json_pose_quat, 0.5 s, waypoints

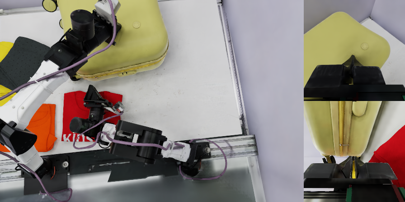R 305 69 80, 98 -19 -8, -12 -17 -98, 9. L 476 -81 255, 72 -58 -38, -63 -77 -1, 0. Camera 66 -159 885, 20 -2 -98, -10 -100 0
{"right": {"position": [0.305, 0.069, 0.080], "rotation": [0.381, -0.519, 0.522, -0.560], "gripper": 0.009}, "left": {"position": [0.476, -0.081, 0.255], "rotation": [0.185, 0.781, -0.280, 0.527], "gripper": 0.000}}

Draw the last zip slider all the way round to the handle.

{"right": {"position": [0.315, 0.081, 0.120], "rotation": [0.434, -0.467, 0.558, -0.532], "gripper": 0.008}, "left": {"position": [0.474, -0.081, 0.254], "rotation": [0.187, 0.783, -0.280, 0.522]}}
